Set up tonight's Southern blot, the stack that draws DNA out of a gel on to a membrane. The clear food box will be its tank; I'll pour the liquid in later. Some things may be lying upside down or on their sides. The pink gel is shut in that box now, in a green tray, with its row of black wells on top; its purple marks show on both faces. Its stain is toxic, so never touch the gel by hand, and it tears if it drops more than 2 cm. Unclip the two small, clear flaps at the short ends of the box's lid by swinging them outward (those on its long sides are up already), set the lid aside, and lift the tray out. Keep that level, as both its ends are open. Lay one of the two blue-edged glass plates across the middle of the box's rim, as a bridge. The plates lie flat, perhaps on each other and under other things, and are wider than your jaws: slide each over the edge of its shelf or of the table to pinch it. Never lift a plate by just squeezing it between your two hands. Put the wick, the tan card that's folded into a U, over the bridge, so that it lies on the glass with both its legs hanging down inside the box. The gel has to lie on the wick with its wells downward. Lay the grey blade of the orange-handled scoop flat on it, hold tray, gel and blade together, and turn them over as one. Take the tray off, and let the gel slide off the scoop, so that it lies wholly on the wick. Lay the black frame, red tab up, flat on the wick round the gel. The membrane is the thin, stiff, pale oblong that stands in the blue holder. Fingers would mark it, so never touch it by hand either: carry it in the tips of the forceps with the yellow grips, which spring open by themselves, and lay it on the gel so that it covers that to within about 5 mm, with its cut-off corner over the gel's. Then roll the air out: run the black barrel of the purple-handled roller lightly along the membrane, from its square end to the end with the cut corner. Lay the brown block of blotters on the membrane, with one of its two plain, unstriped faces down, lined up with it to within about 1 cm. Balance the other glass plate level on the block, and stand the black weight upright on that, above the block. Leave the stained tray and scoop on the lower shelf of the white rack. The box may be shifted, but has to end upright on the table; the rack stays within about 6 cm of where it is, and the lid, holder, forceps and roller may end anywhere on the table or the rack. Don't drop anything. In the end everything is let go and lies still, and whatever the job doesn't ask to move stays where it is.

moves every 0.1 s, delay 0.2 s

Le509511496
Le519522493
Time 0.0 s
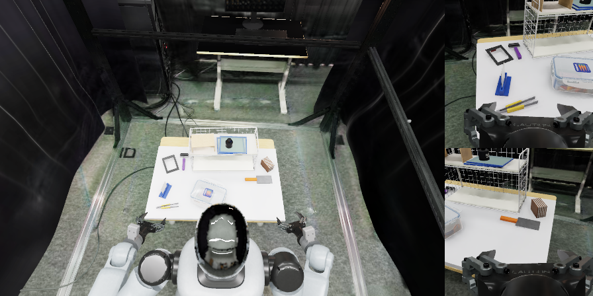C556 R583806361479557580596497527102e566777218 L422812360523559577596498473101e397739217

Le524527492
Le524527494
Le525526496
Le525526497
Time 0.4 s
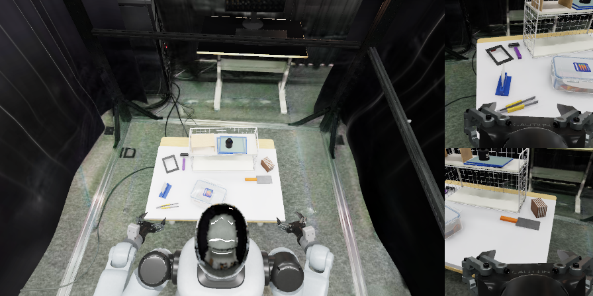C556 R583806361479557580596497527102e566777218 L422812360523560577596498473101e404746214

Le530531498
Le528529500
hold
hold
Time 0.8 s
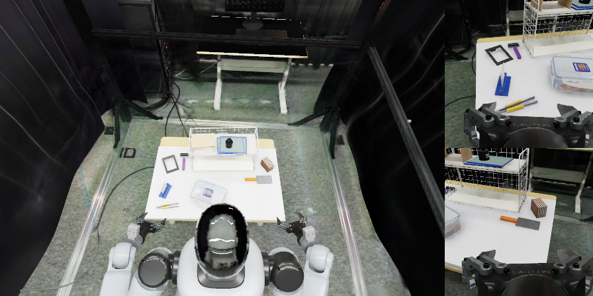C556 R583806361479557580596497527102e566777218 L422812360523559577596498473101e411753213

hold
hold
hold
hold
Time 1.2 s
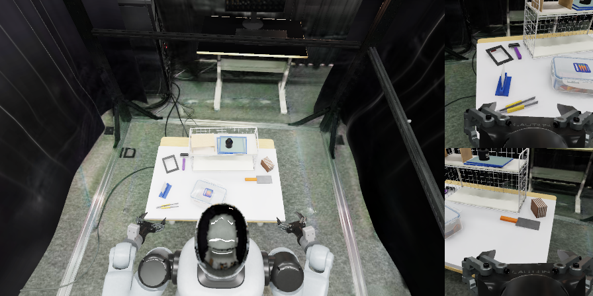C556 R583806361479557580596497527102e566777218 L422812360523559577596498473101e414757213

hold
hold
hold
hold
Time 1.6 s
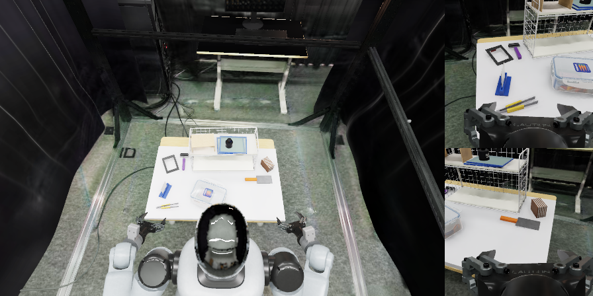C556 R583806361479557580596497527102e567777218 L422812360523559577596498473101e414758214

R486505505500495500500 L503502506500505500500
R473509510501490499500 L507504511500510501500
R466511513501488499500e535495508 L507506514500512501500
R477508509500492500500e533491504 L505506508499508500500e468491514
R476510506499491500500 L504506508499507501500e467488516
R471512509500489500500 L508508510499510501500
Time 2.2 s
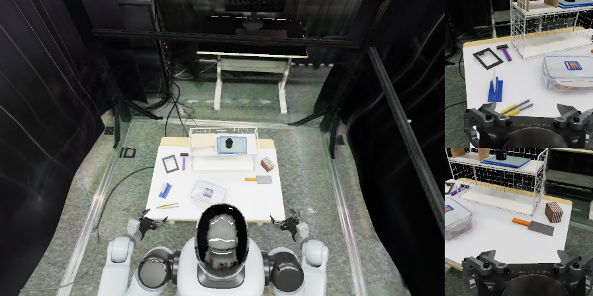C556 R573809365471556578592495538102e574777220 L424813364532559574592499461101e406759219

R466511513501488500500 L509507513499512500500
R478508509501492500500 L505506509499508500500
R478508508501492500500e520502515 L504506509500508500500e475492520
R472512510501489500500e525504522 L508507511499511500500e470490526
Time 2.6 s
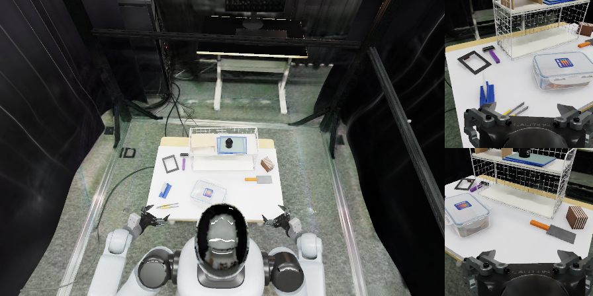C556 R563813369460556573586495551102e584778225 L427815369541560569586500449101e393756228

R467513512501487501500 L507508513499512501500
R480509508500493501500 L505505508499507501500
R480509508500493502500 L504506507499507501500
R473513510501489502500 L508506511499511500500
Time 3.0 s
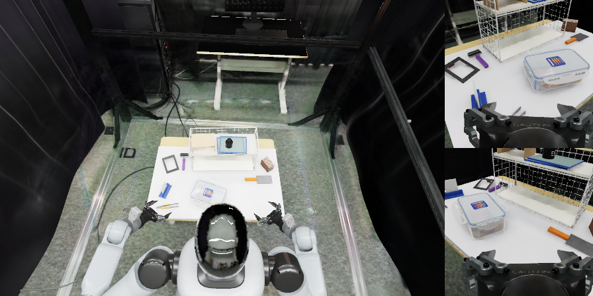C556 R552817373450554567578495562102e592781233 L430817373549561562578500438101e383754239

R470516512501487502500 L507508514499512500500
R470517512501487504500 L507509514499512501500
R470517513501487505500 L507509513499513501500
R473517512501488504500 L507508513499512501500
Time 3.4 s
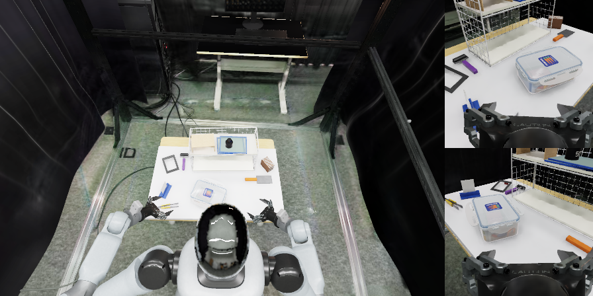C556 R541821378438551559568496574102e597785243 L434819378558562554568501426101e376752251

R472517512501488504500 L505510513499512501500
R471518512501488505500 L507510512499513501500e483485544
R473518512500488505500 L504510512498512501500e490494539
R473518512500488505495 L505510512498512501500
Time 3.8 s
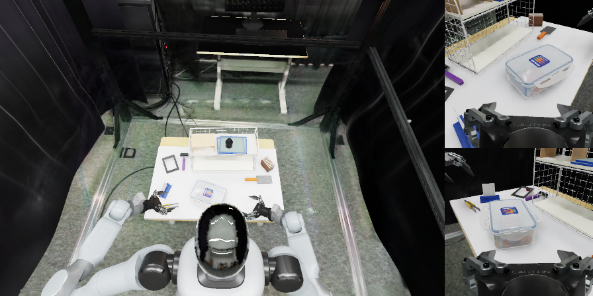C556 R529828383425546548553498585102e598791258 L438821384566562542552502415101e369749267

R471517513501488505495 L506510513499512501500
R472517512501489504500 L507509513499511501500
R485511508500494502500 L508510516499513501500
R496504504 L509510520499517501500
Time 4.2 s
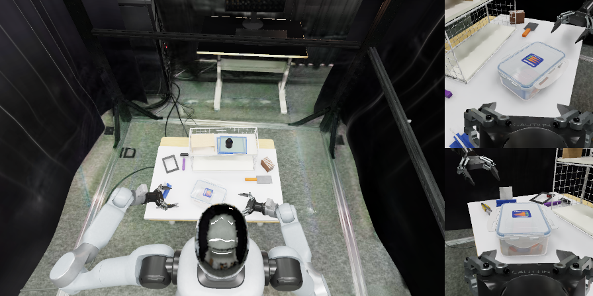C556 R517834387415539535537500593098e596796272 L441823389572564528536501407101e369754282

L510511523499518501500
L510512523499517501500
L510512521499517501500
L510512521498517501500e521502558
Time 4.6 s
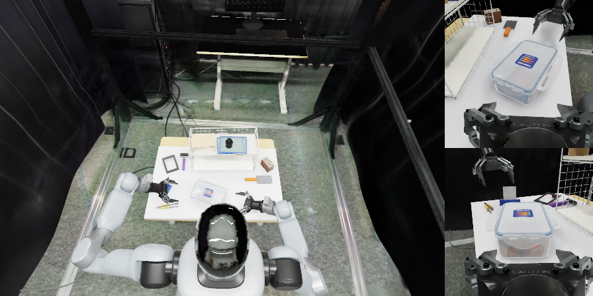C556 R515836389413538532535500594097e595797277 L446826396575565509511502401101e377765301

L508511521498516501500e519494555
L505511516498513502500
L504511512499510502500
L501507506499505501500
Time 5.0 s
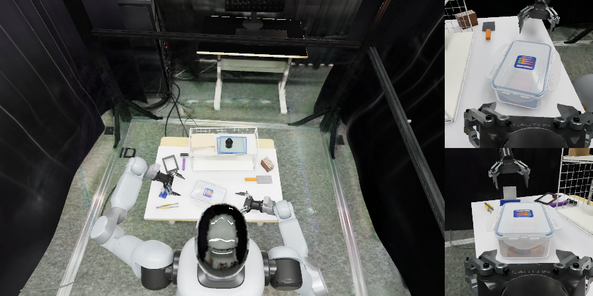C556 R515836389413538532534500594097e595797277 L451828403575566492488501401101e386768321

L500506505499504501495e502482520
L501506505499506500495e504480523
L501505506499506501500
L500507503499504501500
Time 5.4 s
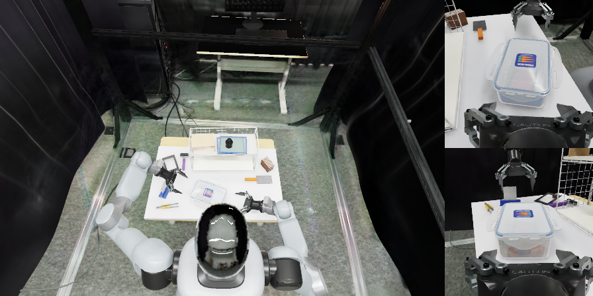C556 R515836389413538532534500594097e595797277 L453831408572567482476501403099e390762333

L501505504499504501500
L501504504499504501500e507484518
L501504504499504501500
L499505502
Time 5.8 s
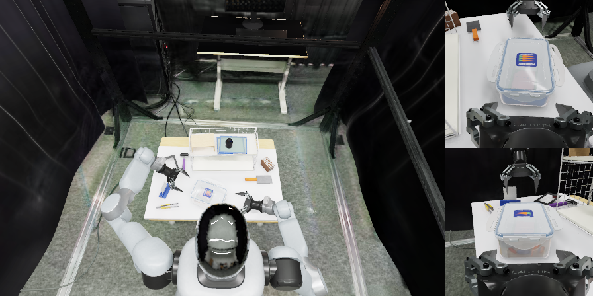C556 R515836389413538532534500594097e595797277 L454832409571567478470500405097e393757340

L498504501
L498502500e501496503
hold
hold
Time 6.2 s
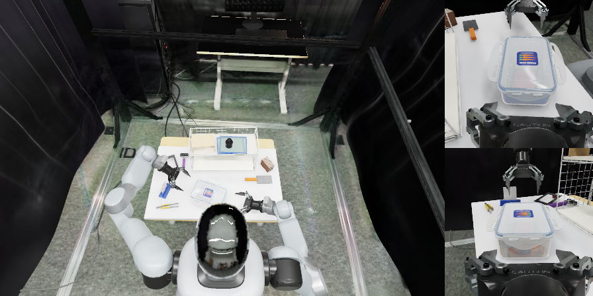C556 R515836389413538532534500594097e595797277 L455833411569567474466499406097e396753345

hold
hold
hold
hold
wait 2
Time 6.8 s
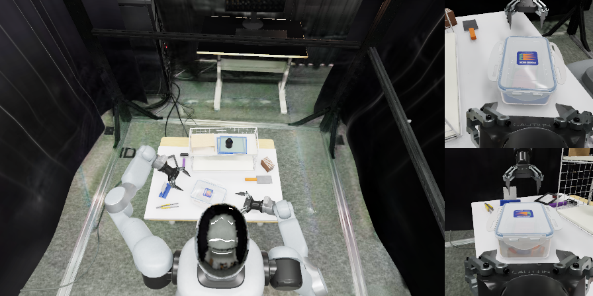C556 R515836389413538532534500594097e595797277 L455833411569567474466499406097e396752345

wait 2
R491504502 L507507497
R484506504 L513512494
R486505503 L512512491
R490505504 L510509494e501496503
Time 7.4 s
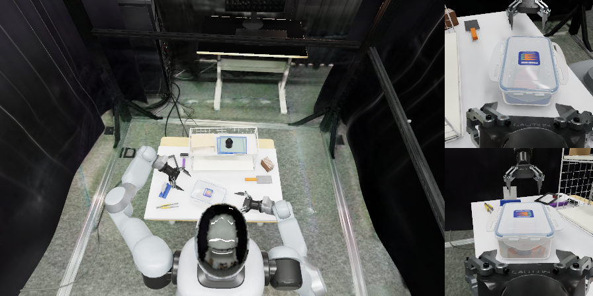C556 R513837389413538531534500594097e594798278 L456834411570567475467500406097e396752345

R491506505 L509509496e501494505
R490505504 L507509495
R495503503 L506505496
R496502502 L506504497
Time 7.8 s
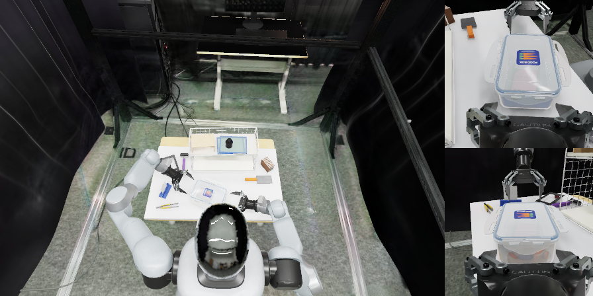C556 R508839391413538531534501594097e591799280 L460838409569567475467499406097e396752345

R496503503 L505505497
R495503502 L506506496e502494505
R496503502 L506506496e502493505
R496503503 L504505496
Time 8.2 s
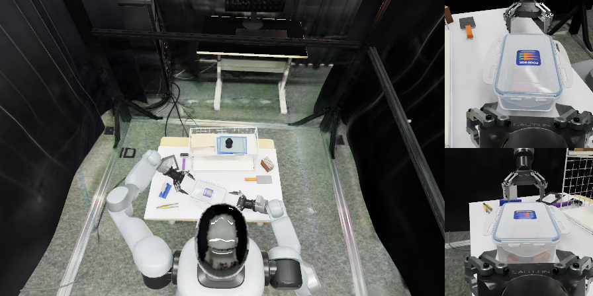C556 R506839392413538531534501594097e590800281 L462840408570567475467499406097e396752346

R495502503 L505504497
R497501502500499500473 L504502498500501500474
R500501501500499500473 L503502497500501500474
R501501501501500500480 L502502498500501500480
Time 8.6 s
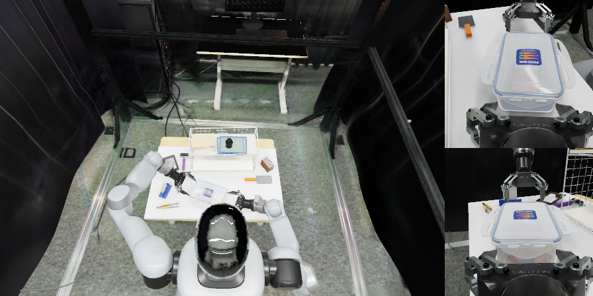C556 R504840392413538531534501594094e589800282 L463841408569568475467499406094e396750347

R499500499501500500492 L503500498500501500489
R499500499500500500492 L503500498500501500489
R499500499500500500493 L503501498499501500489
L503500498
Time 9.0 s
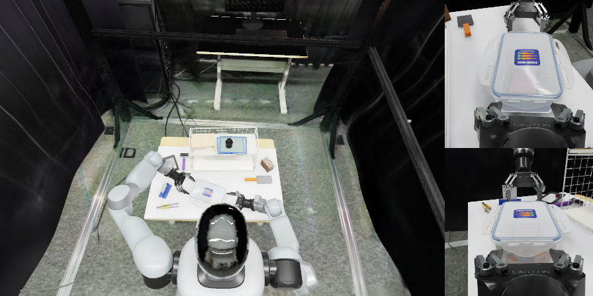C556 R504841393413538531534500594079e589800282 L463842407569568475466499406082e397750347

L503500498
L503500498
L503500498
R499499499500500500504 L503500498
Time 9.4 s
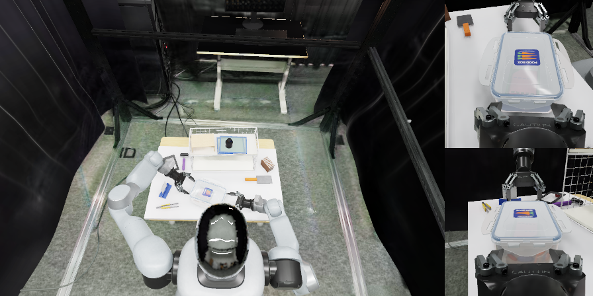C556 R504841393413538531534500594078e589800282 L463842407569568474466499406082e397750347

L503500498
L503500499
L503501499
L503500499
L503500499
L503500499
L503500499
L503500499
R501500500498500495500 L502501499502500505490
R502500500497500489500 L501501499504500511490
R502498500497499487500 L499501499504501513490
R501497500497499487500 L499501498504501513490
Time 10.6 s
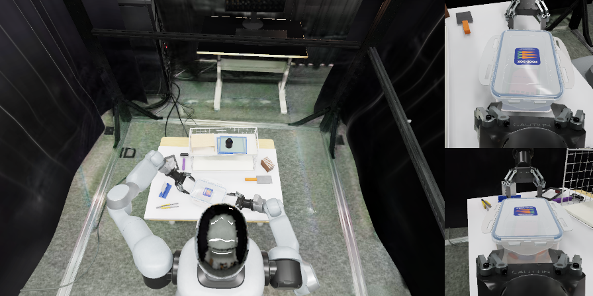C556 R505842392415544531535501594074e589800283 L463842408565572476466499406082e396749347

R502497500497499487500 L498501498504501513490
R502496500497499487500 L498501498504501513490
R502496500497499487500 L498501498504501513490
R502496501497499487500 L497501498504500513490
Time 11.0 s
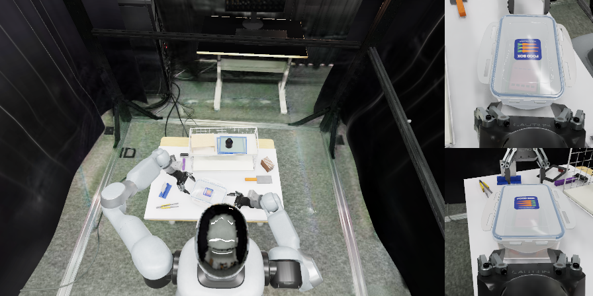C556 R506842392425561526534501594072e593798287 L462842408550584481466499406082e392742346

R502496501497499487500 L497500498504500513490
R503496501497499487500 L497500498504501513490
R503497501497500487500 L497500499504501513490
R504497502497500487500e423532497 L498500499504501513490
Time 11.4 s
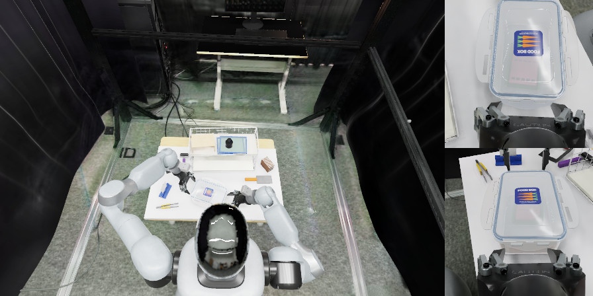C556 R506842391438576521534501594072e593797295 L461842409533593487467499406082e392738347

R500498500496502493500e442523495 L498501499503501508490
R500497501497502498500e476508500 L500501498
R500499502 L500501498
R501500502 L500501498
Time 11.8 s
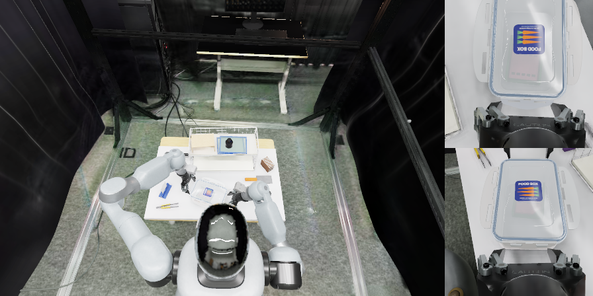C556 R507841391449584518533500594072e577803297 L460842409520598492466500406082e393735349

R501499502 L500501498
R500499502 L500501498
R500499502
R500499502
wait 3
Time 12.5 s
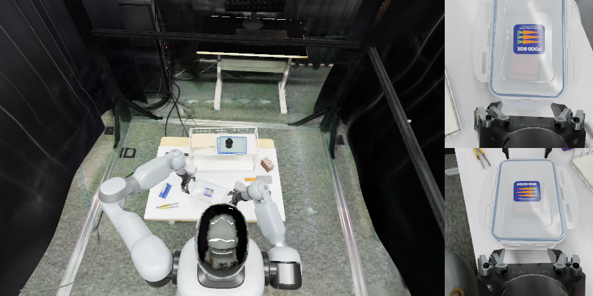C556 R507841391449584517533501594072e576804297 L460842409520598493466500406082e393735349

hold
R501497500502500507514
R501495500505500514508
R503497498505501517513e509501471
R504498498504502516507e516498475
R506499498504501515514
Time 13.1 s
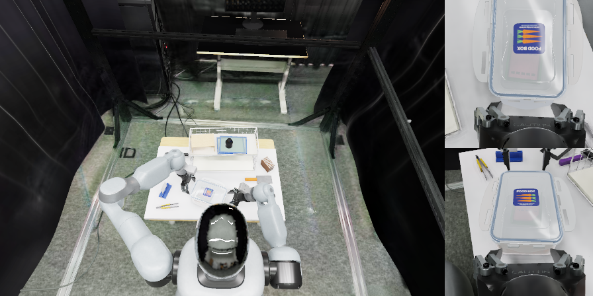C556 R507839392438575521533500595082e575805292 L460842409520598493466500406082e393735349

R507500498504501515510
R506504498502501508507e508498487 L498500501
R505507498e512497496 L497500501
R504506498 L497500501
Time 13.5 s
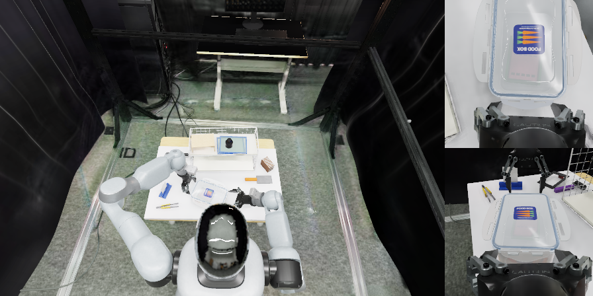C556 R507836392423558527533500594095e577805283 L461842408520598492465500406082e393735349

R502504499 L497500501
R503504499 L497500501
R503503499 L497500501
R502503499 L498500501
R501502499 L498500501
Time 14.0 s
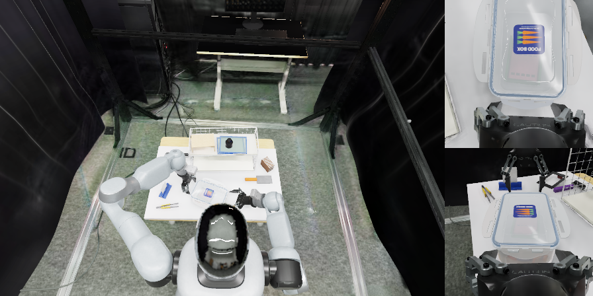C556 R508837391423558527533500594096e579804283 L461842408520598492465500406082e393735349

R501502499
R501502499
hold
hold
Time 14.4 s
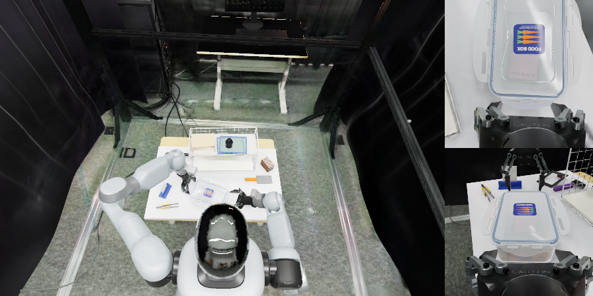C556 R508837391423558527533500594096e579804282 L460842408520598492465500406082e393735349

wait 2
Re514495502
Re527490505
Re533487508
Re534485510
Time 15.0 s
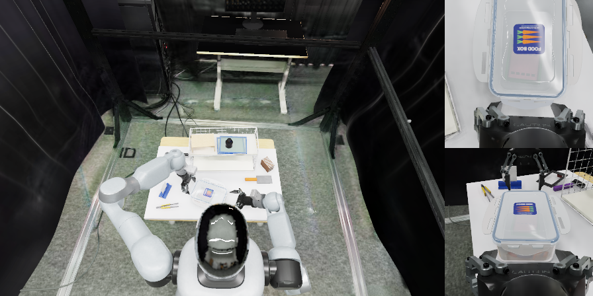C556 R508837391423558527534500594096e582803283 L460842408520598492466500406082e393735349

Re536482511
Re539479513
R502501499e540476514
R502502499e539473516
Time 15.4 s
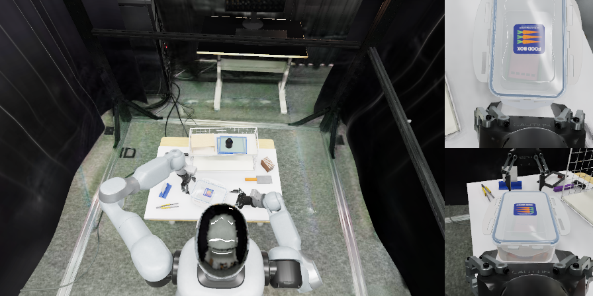C556 R508837391423558527533499594096e593798285 L460842408520598492466500406082e393735349

R502502499e538471517
R503503499e537470519
R504503499e536468520
R504503499e533466521
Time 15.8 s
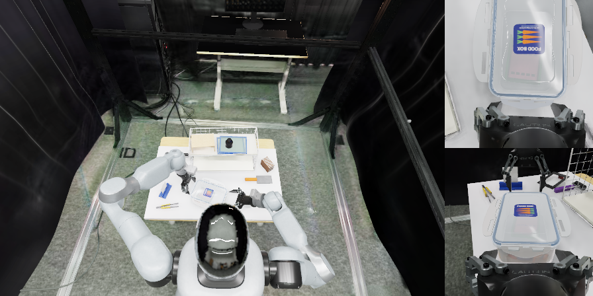C556 R507837391423558527533499595096e604791290 L460842408520598492466500406082e393735349

R504503500e531465522
R505503500e529464523
R506503500e527463524
R506504500e524462525
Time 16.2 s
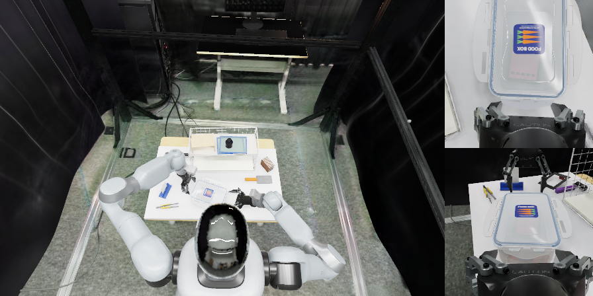C556 R506836391423557527532499595096e614781297 L460842408520598492466500406082e393735349

R506503501e522461526
R507503501e519461527
R507503502e517460527
R507503501e514459528
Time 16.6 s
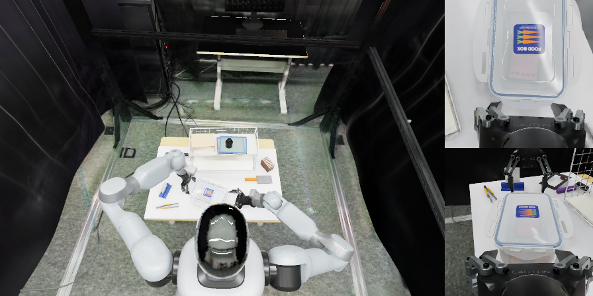C556 R506837391422557526532499595096e621771304 L460842408520598492466500406082e393735349

R508503502e511459528
R508503502e509458529
R507502503e506457531
R508503503e504454533
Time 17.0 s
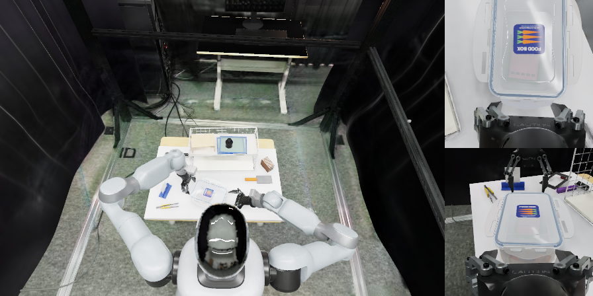C556 R506837390422557526532500595096e625760313 L460842408520598492466500406082e393735349

R508502503e501452535
R508502503e497451537
R510503504e494449538
R511503504499503499500e491447539
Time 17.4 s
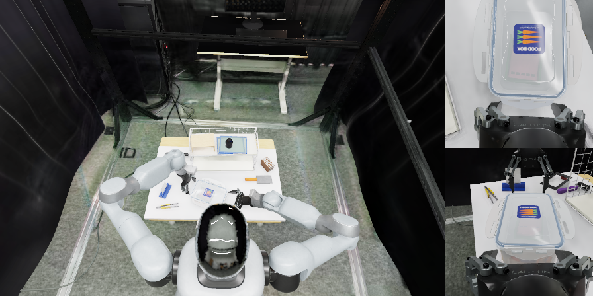C556 R505837390422557526531500595096e625751321 L460842408520598492466500406082e393735349

R512503504499503499500e488446539
R514503504499503499500e486448537
R515502504500503498500 L502501499
R515502505500503498500 L502501499
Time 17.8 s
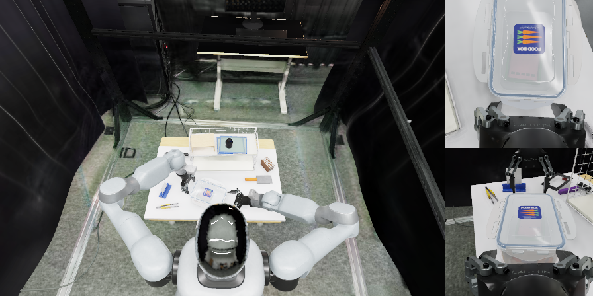C556 R504837390422557525531500595097e624743328 L459842409520598492466500406082e393735349

R514502505499504499500e494472515 L503500499
R514502505499504499500e494473515 L503500499
R515502504500503498500 L502501499
R515501505500504499500 L502501499
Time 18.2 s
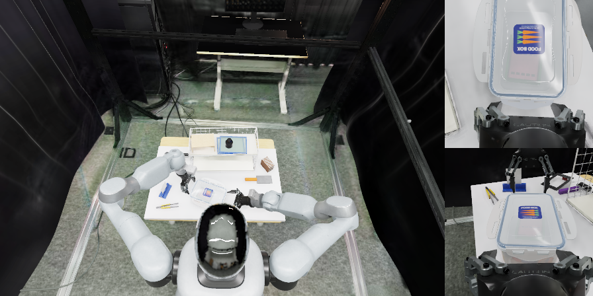C556 R504837390422557525531500595098e622737334 L459842409520598492466500406082e393735349

R515501505499504499500 L502500499
R514502505499503499500
R511504504
R508504503
